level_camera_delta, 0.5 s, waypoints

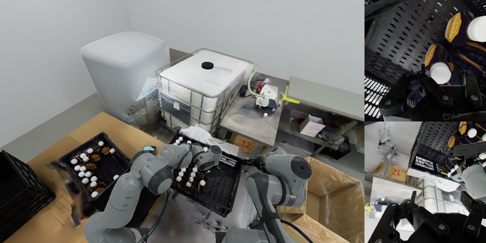R 395 730 378, 0 87 50, -100 -2 5, 87. L 227 1105 479, 0 100 0, -99 0 -13, 60. Camera 1228, 2 73 68, 100 -3 0

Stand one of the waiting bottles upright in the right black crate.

L480403499500497500499
